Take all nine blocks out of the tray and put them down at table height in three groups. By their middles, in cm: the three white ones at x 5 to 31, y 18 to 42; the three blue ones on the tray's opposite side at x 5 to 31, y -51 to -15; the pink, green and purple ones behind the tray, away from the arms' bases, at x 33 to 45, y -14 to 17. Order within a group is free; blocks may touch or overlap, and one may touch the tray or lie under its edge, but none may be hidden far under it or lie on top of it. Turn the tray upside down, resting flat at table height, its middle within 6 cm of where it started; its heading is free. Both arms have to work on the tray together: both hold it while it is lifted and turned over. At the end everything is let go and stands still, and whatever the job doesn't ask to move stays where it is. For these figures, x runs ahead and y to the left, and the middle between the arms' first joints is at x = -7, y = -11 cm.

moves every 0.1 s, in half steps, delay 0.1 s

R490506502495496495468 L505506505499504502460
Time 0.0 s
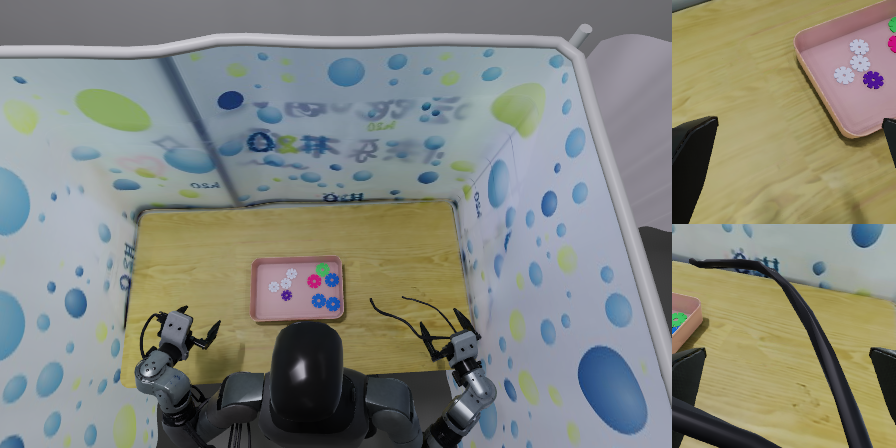C570 R563734280467528590594501534082e549735207 L425737280532559574592501460082e425735219

R479512505491492490468 L511510510497506503460
R469514508488488486481 L516512513497510505475
R467516506488488486500 L517512512495512505493
R476512504491492490500 L513510509497508505500e492484492
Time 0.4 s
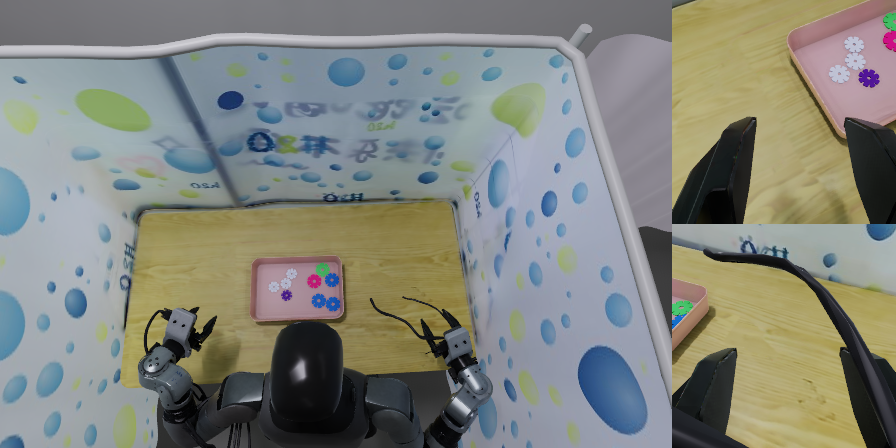C570 R559736281464535586592498540050e550734206 L428739282535561571590500456043e424735219

R476512504491492488500 L511510510498508507500e489482490
R475512506488490486500 L519510510497512503500
R469516508488488484500 L518508516499512504500
R468516506486488487500 L518512514497512505500
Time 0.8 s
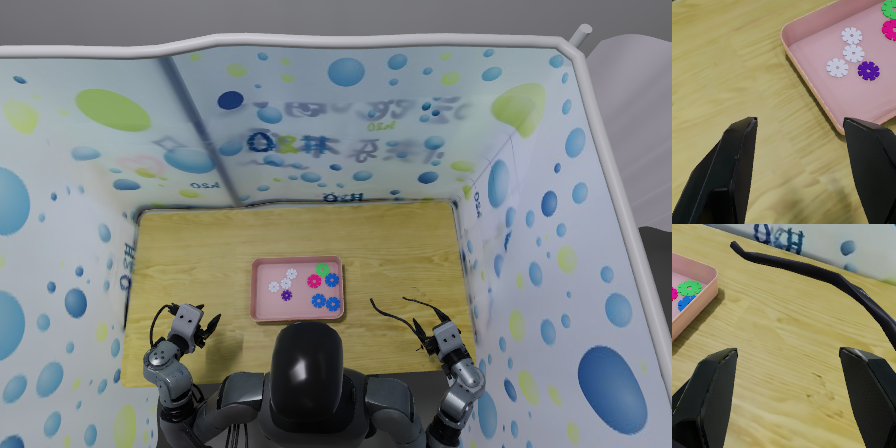C570 R555738282462543582589494545050e552732206 L430741284536563568588502452043e423733219

R478512503491492490500e517480496 L513508509497508503500
R478512503491492490500e519478495 L513508509497508505500
R472512505491490490500 L513510511497508505500e488486503
R465512509489488488500 L516514513495510505500e486484503
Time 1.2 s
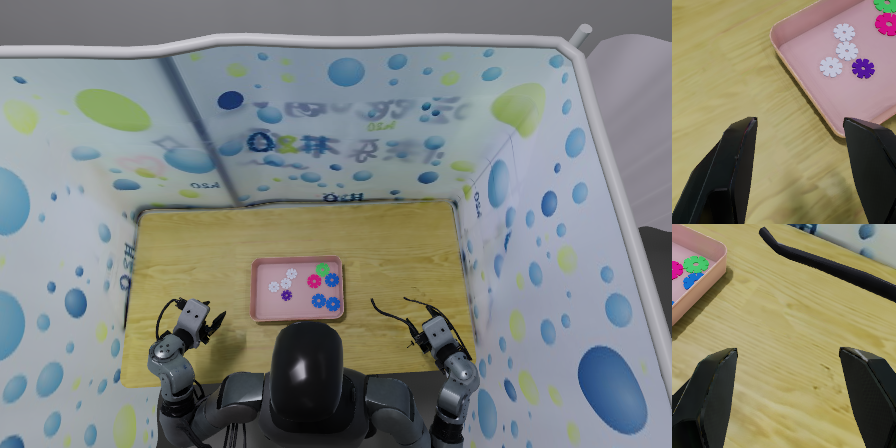C570 R551740283461551577586490550050e555729207 L432743286537566566585503448043e422733221

R467516506487488489500 L519512512497512503500
R474512504492492492500 L515508511499510502500
R476514504491492490500 L513508511499510504500
R475514506489492488500e529478517 L515510511497510505500
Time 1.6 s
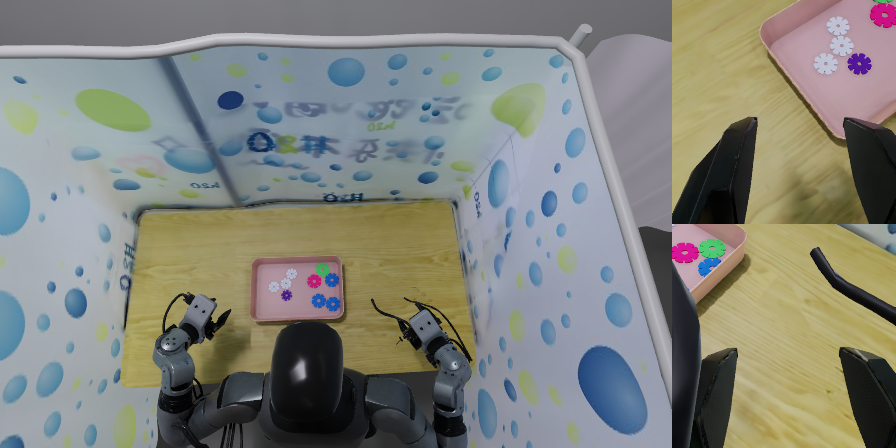C570 R546743284460558571582489556050e560726209 L434745287540568562582503443043e420731222

R471516507488490486500e539468523 L516512513497510505500
R468516504487490489500 L516512513495510505500
R476514502490492494500 L511508510497508505500
R474514502490492494500 L511508510497508505500
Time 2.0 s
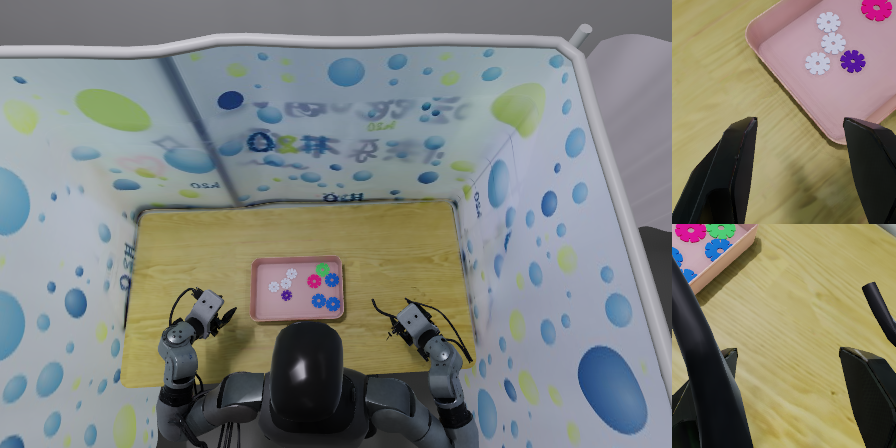C570 R542745285461566564577485562050e566721214 L437747289543570557578503438043e419731225

R474514504490492492500 L511512512497508505500
R468514504487490489500e535454549 L514512515497510505500e487484514
R468516504487490489500e529462557 L514512513497510505500e487482514
R476514502490494492500 L515506509499508502500
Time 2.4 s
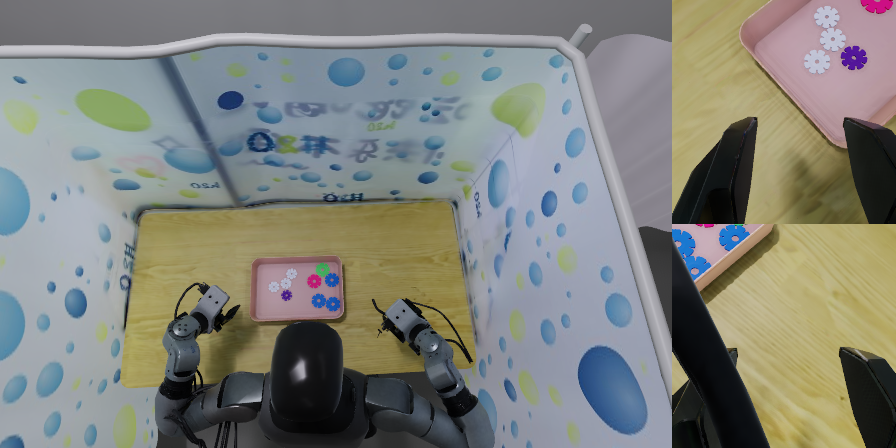C570 R537747286462573557571483568050e571715221 L439750291543573553575504434043e418729227

R480516501490496492500 L515508511499508502500
R478518501487494491500 L516508513499510504500
R474520502484490487500 L516510513497510505500
R475524500483492488500e509456568 L516512513497510505500
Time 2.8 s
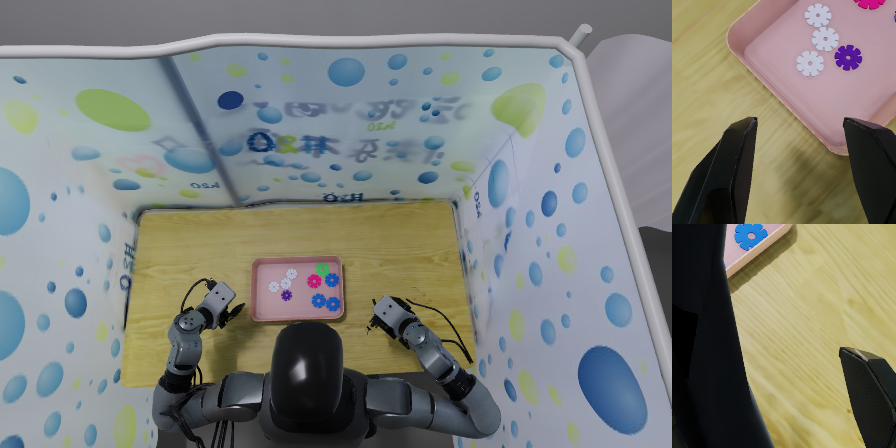C570 R531749288463577552566482573050e574711231 L442752293544574550572504431043e416728230

R484522496484496492500e504460549 L511508510497508503500
R482522494484498494500 L511510510497508503500
R476518502488496493500 L514508513497508505500
R475522500484492487500 L516510515497510505500
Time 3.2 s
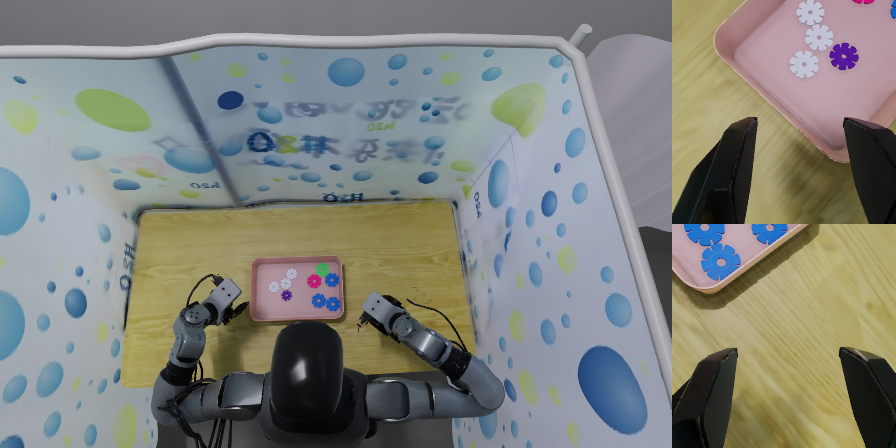C570 R527750289466582546561482577050e574707243 L444754295546576546568503427043e416727233

R480530493480492484500 L516512513497510505500
R489528490480496486500 L510510508497508505500
R492526492482496486500 L511508512499508504500
R487522499484494485500 L512508514499508504500
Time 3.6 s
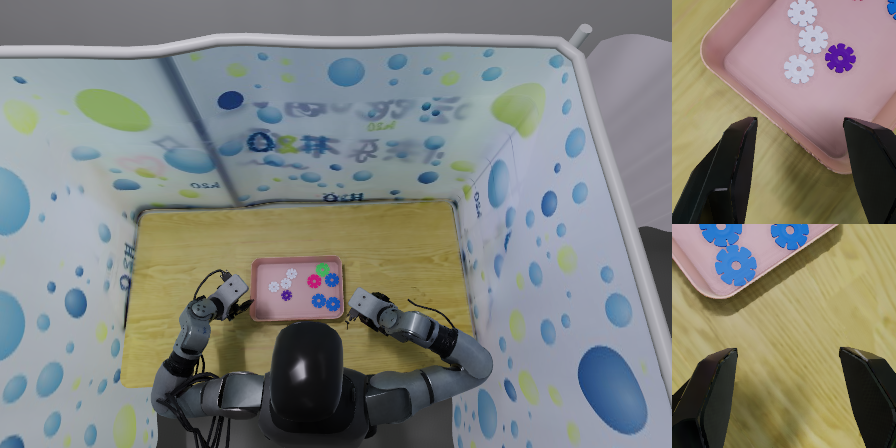C570 R522754289469588537556485582050e570708255 L447756296546579541564502424043e415727238

R480518503486492485500e470492561 L514510515499510504500
R482520502485492483500e469484557 L514510513498510507500e494484526
R488518501486496487500 L509508512499508504500e495486520
R484518500487494489500 L513506509497508503500
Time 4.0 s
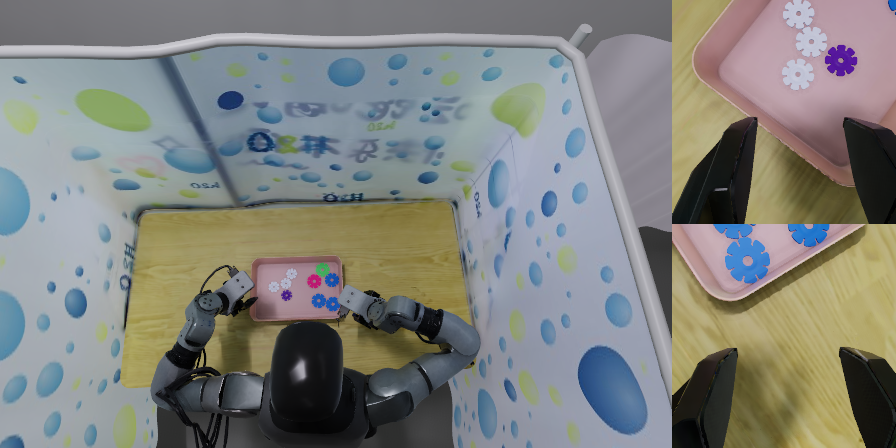C570 R518757290475592529549487586050e565708265 L449759298546581537560503420043e415726242

R481514507489494488500 L516508513499508502500
R476512510488492486500e460480547 L516508515499510504500
R478512512488492486500e458474546 L514512513497510505500
R484512508491494488500 L507506513499508504500
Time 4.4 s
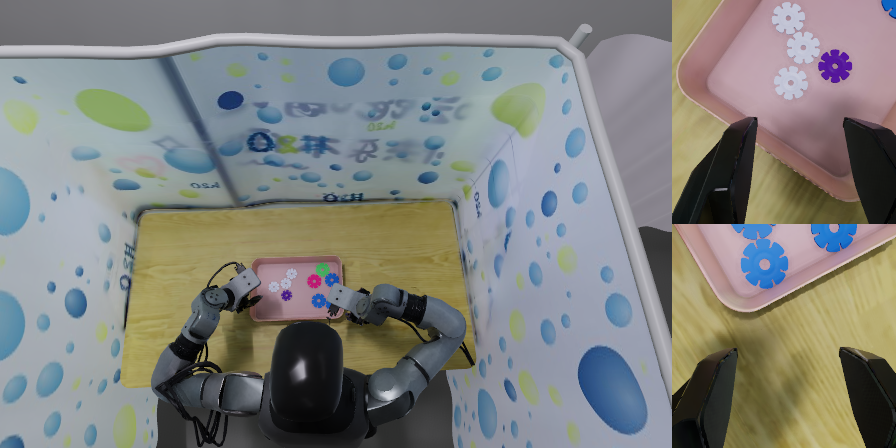C570 R514760291480596521543489590050e559708272 L453761300548582532555500417043e415725246

R483512506491494490500 L505506513500508506500
R480508511493494489500 L505506513500508506500
R479506514493494489500 L508506515500508506500
R481504513493494489500e461470526 L507506513500506506500
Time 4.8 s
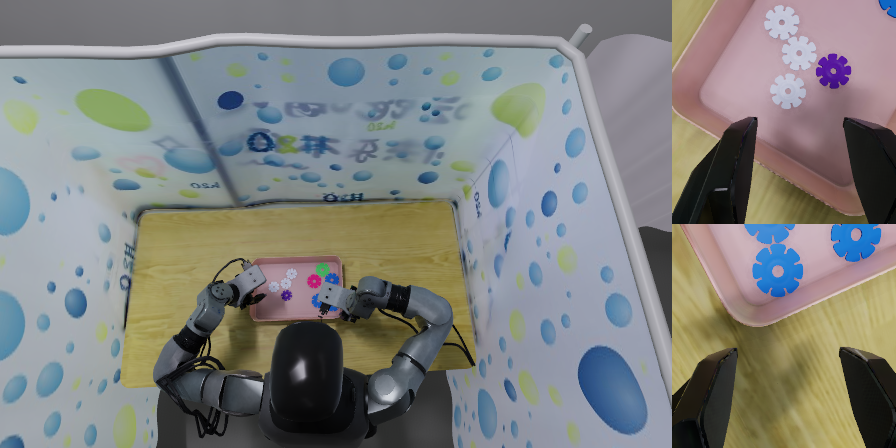C570 R510763290486598513538493592050e552706278 L454763301547584528552500414043e416725249

R485502514494496491500e464464521 L507504513501506504500
R485504516496496493500 L507504513501506504500
R490504509 L503500512
R489498515501498496500 L503498512502504501500
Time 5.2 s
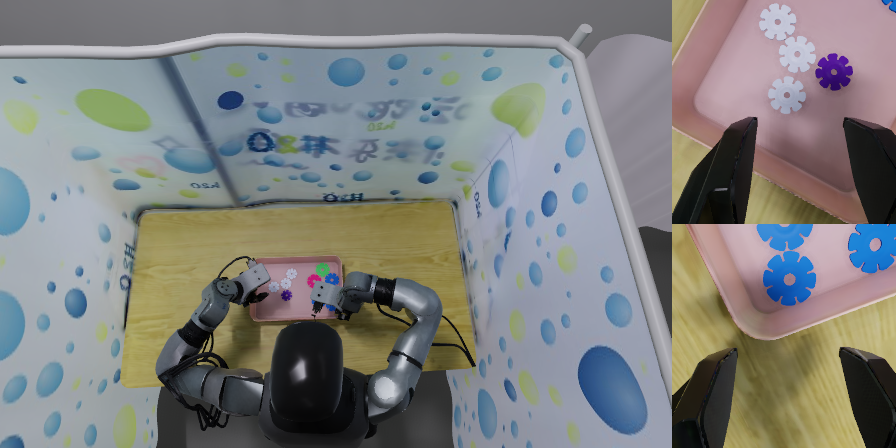C570 R507765290490599507534497594050e546703281 L456764302546585525549499413043e417725252

R487494516501496496500 L505498511502504501500
R485494516500496494500e470476512 L506496515
R488496517500496494500e472474511 L505496513503504503500
R487498516 L505496513
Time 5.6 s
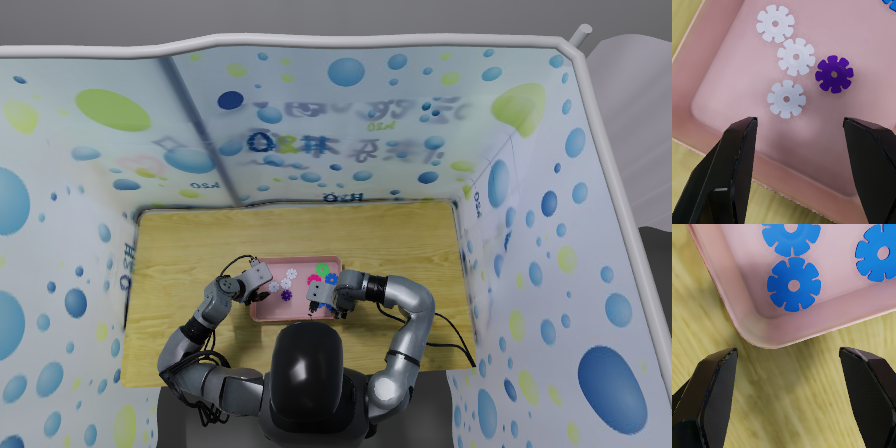C570 R506765291494600504531498595050e542703283 L457765303546586523547499412043e417725254

R487498514501498498500 L505496513502504501500
R487494516501498498500 L503498512
R487492516 L503496512
R492492516503498497500 L503494512504504501500
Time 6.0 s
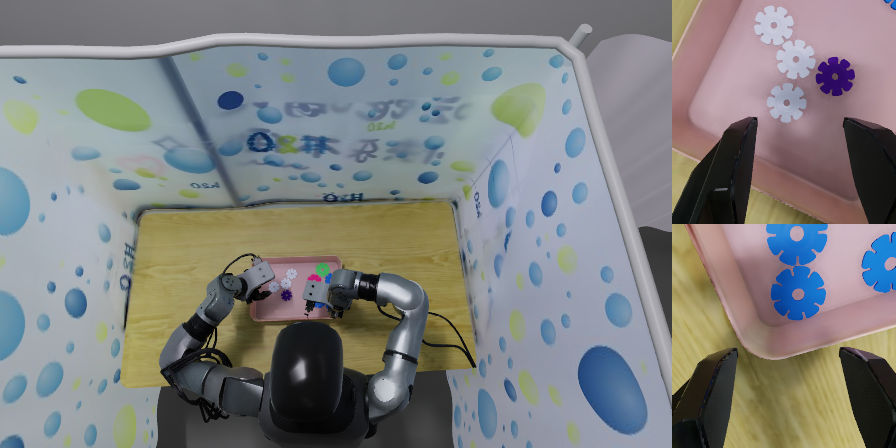C570 R504767291495600502530500595050e539702284 L457767303546586521546497411043e418725255

R490492517503498497500 L503492514505504503500
R490492517503496497500 L503492514505504503500
R490492517 L503494512
R490492517503498497500e480480503 L503494512
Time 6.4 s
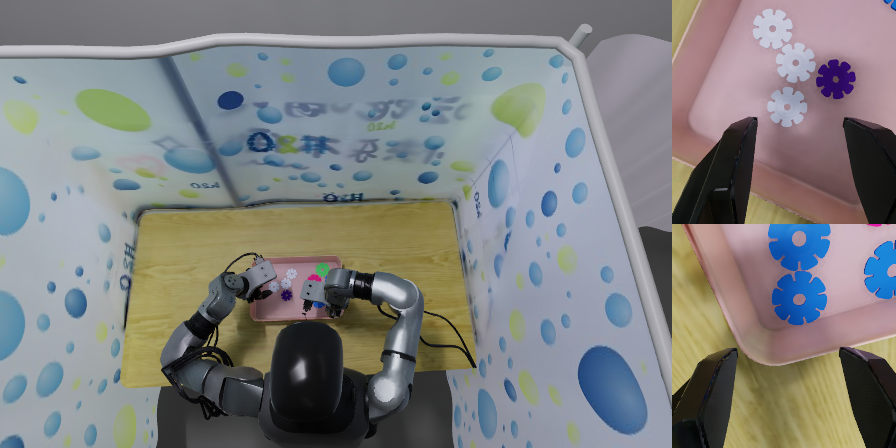C570 R503767291497600500528501596050e536701284 L458767304545587520544498410043e418725256

R489492515501498498500e478478503 L503492514504502501500
R489494515 L503492514
R491496513501498498500 L503494512
R487492516 L503494514504504501500
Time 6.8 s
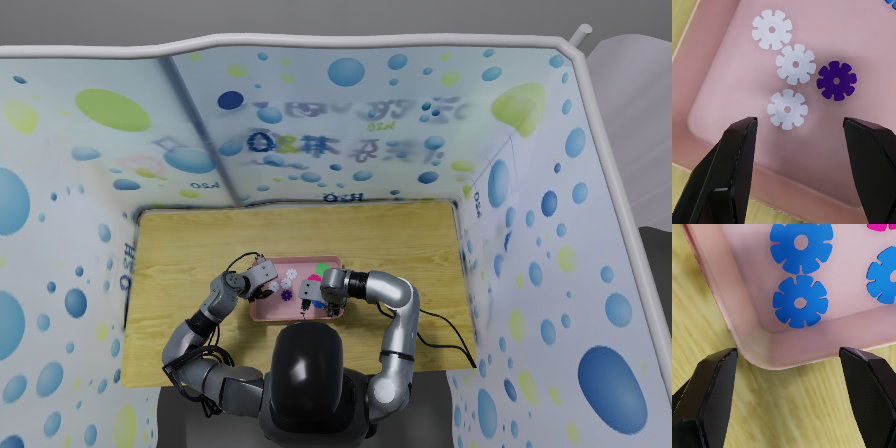C570 R502768291499600498527502596050e534700285 L459768304545587519543497410043e419725257

R490490517 L503490514
R494490516 L501490512
R496490516 L500490510
R495488514 L501488512
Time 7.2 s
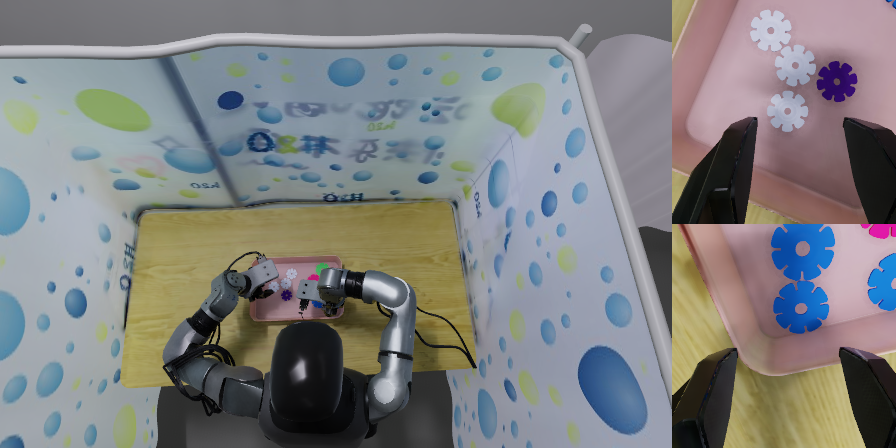C570 R501768292500600498527502596050e533700285 L459768304545587518542497409043e419725258

R495488514 L500490510
R495488514 L500492508
R494492510 L501494506
R495494505 L501494504
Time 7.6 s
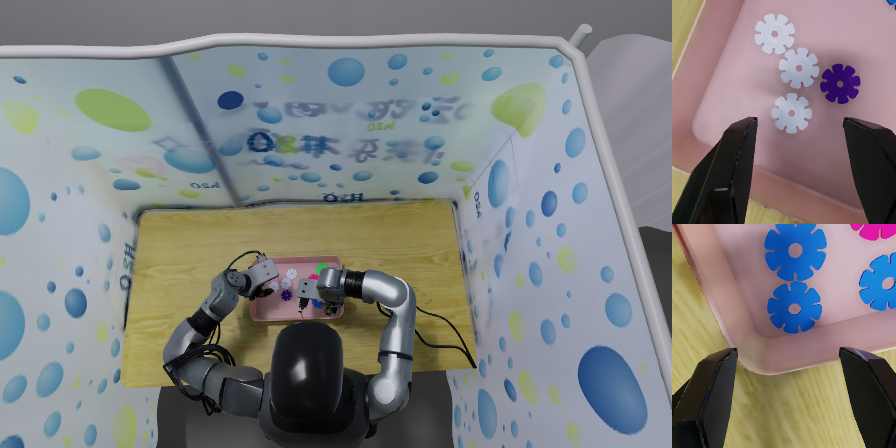C570 R501768293500600499527501596050e532700285 L459767305545587519542499409043e419725258

R497496505 L501496504
hold
hold
hold
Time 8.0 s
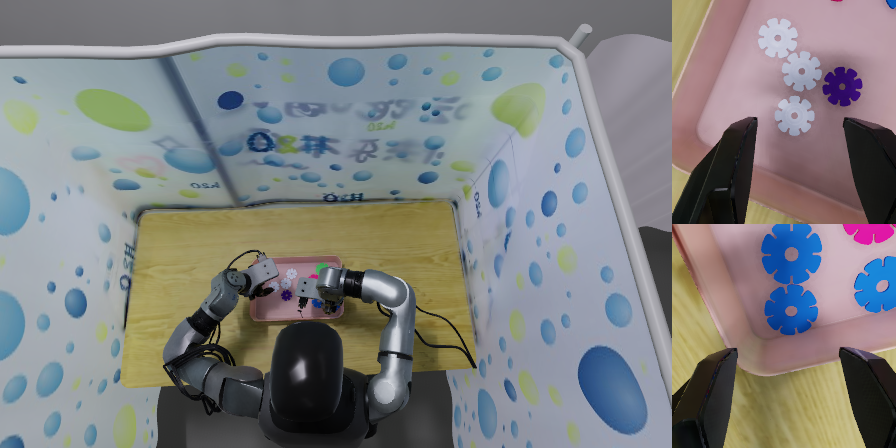C570 R501767293500600500527500596050e532700285 L459767306545587520542500409043e419725258

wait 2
R502512501500504498500 L500512500
R505524505500508498500 L500524500
R507532504500510500500 L500532500
R508534506500512500500 L500536498
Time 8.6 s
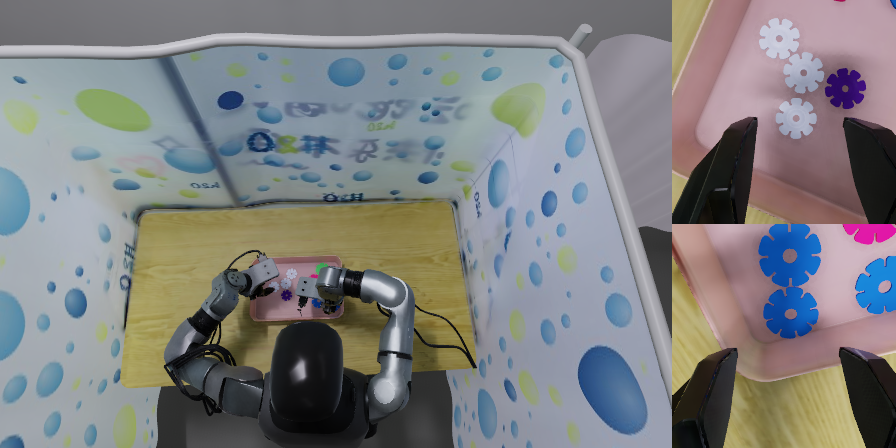C570 R501770294500600499530501595050e532701285 L459769306546586521542500409043e420727258

R505530505500510500500 L499534496
R505532505501506498500 L501534496
R504534501 L501534496
R502536501 L501536496
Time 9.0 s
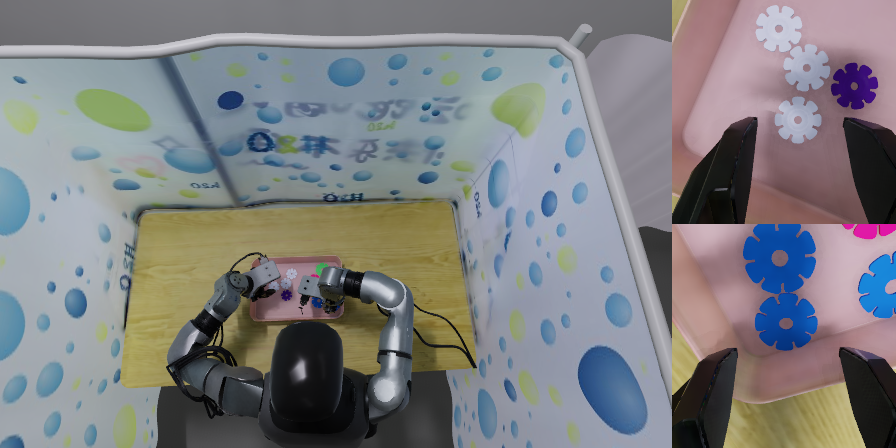C570 R502775294500600499534501594050e532705285 L459775306546586521542500409043e421729257

R502536501 L499538496
R502536500 L499538496
R504532499 L499534496
R504528499 L501528496
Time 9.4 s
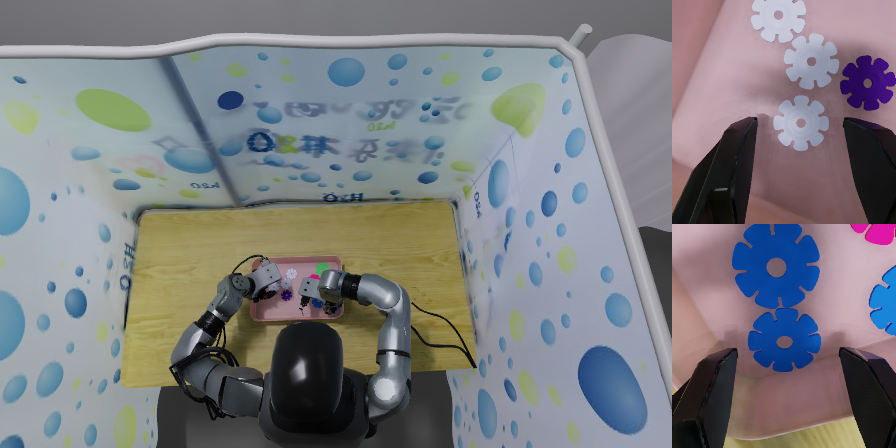C570 R502781295500600500534500594050e531708284 L459780306546586521542500409043e422731256

R503524497 L501526496
R504522493 L500524490
R509522487 L496524484
R509516487 L499516486
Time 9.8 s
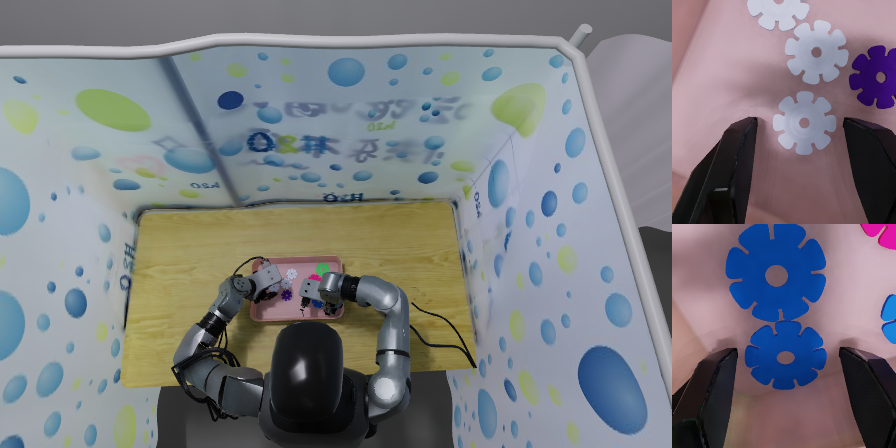C570 R502783295499600500535500594050e530710284 L460783306546586522541501409043e422732256

R508514490 L497514486
R510514489498500499483 L495514487494498501481
R510514489498500499483 L497516486494498501481
R510514491500500498490 L493514489495498503489
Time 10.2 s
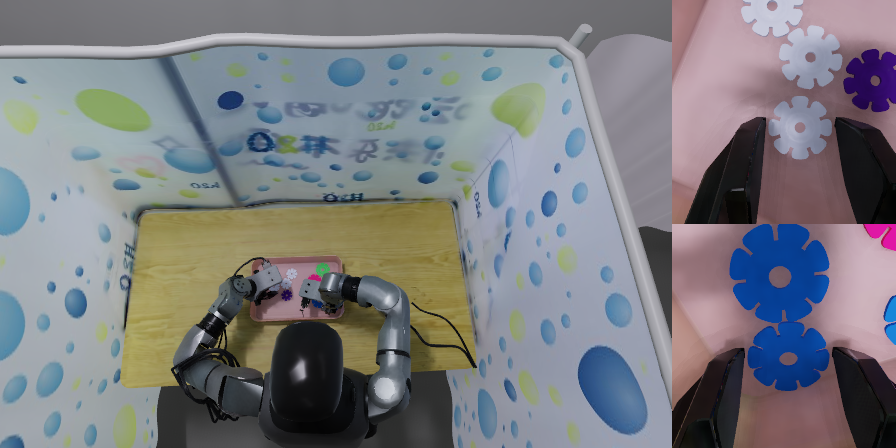C570 R501783295498600500535500594040e531710284 L460783306547586521540501409030e422733255

R510514491499500496493 L493514489495498503494
R510514491499500496493 L493514489495498503494
R510514489497500497493 L495512489497498503494
R505504495 L499502494497498503504
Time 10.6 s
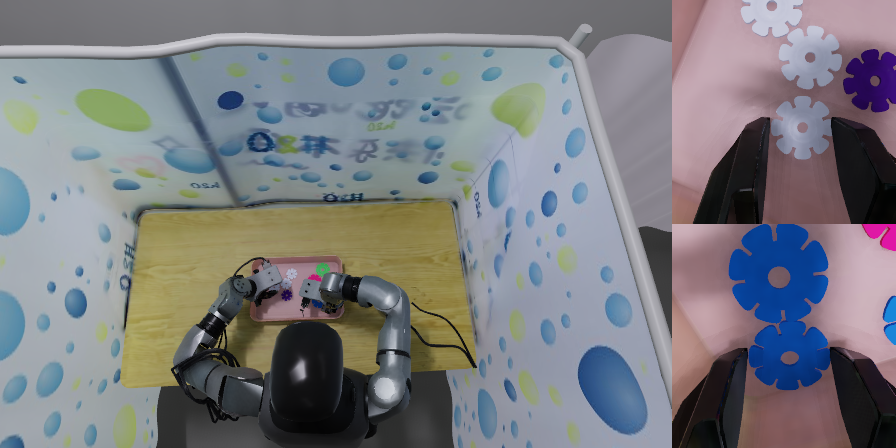C570 R501783295498600500535500594040e531710284 L460783306547586521540501409030e422733256

R501494498 L501492498
R498488500 L502486500495498503500
R498478499 L506476499
R497472497 L506468499
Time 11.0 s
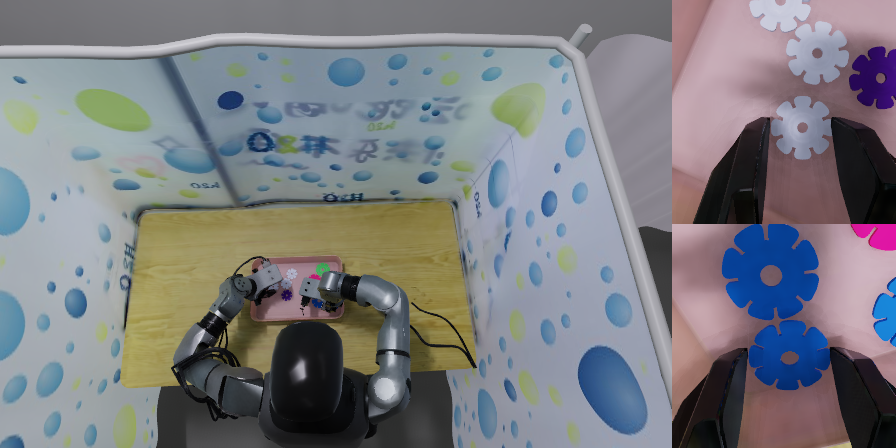C570 R502781296500600501535499594040e530709284 L459781307544587522543501410030e422732256

R498468492 L505466495
R498468490 L504462499
R500468492 L504460499
R500470492 L506460499
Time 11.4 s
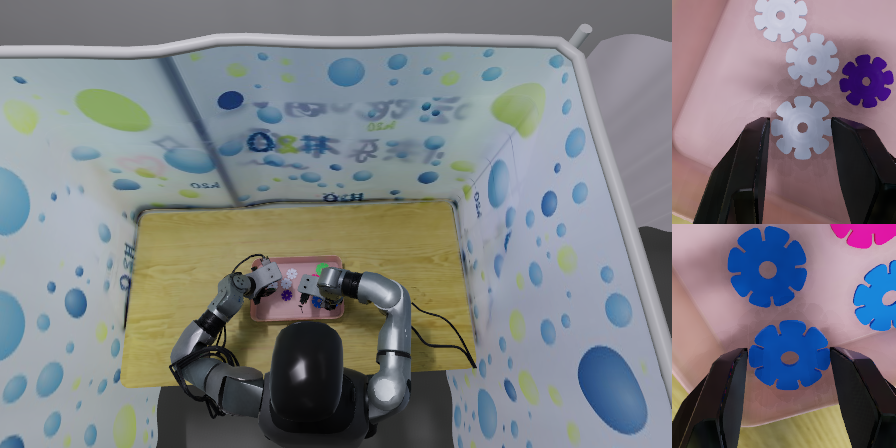C570 R502775296500600501535499594040e531705285 L459776306543588521543501409030e421730258

R500470492 L506460499
R498472492 L506464499
R498484492 L504476499
R498494492 L503488497
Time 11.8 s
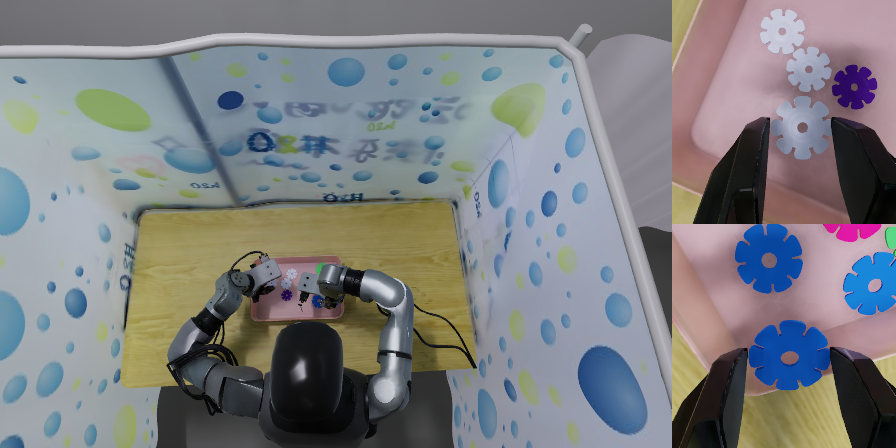C570 R501770296500600500535500594040e532702285 L460771306544588521543500410030e420728258

R500500494 L501494498
R500500494 L502494500
R499500496 L501494498
R499500496 L503496497
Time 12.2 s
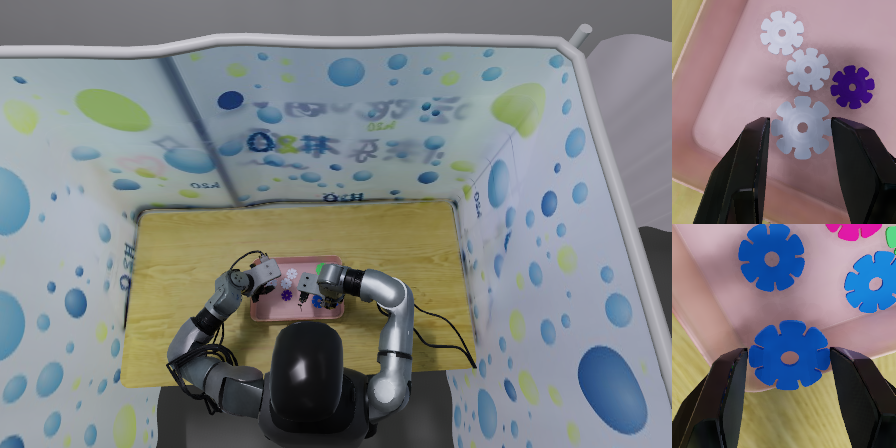C570 R502770296500600500535500594040e532702285 L459771306544588521543500410030e420727258

L504496499
hold
hold
hold
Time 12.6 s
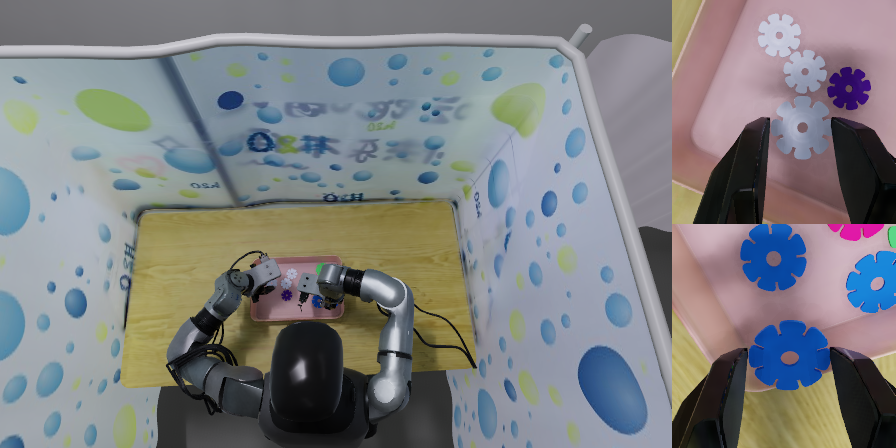C570 R501770295500600500535500594040e532702285 L460770306545587520542500409030e420727258

hold
R507500502500500500461 L487500499500500500490
R514500507 L475500498
R521502511 L468500498
R524502515502502500490 L469500500
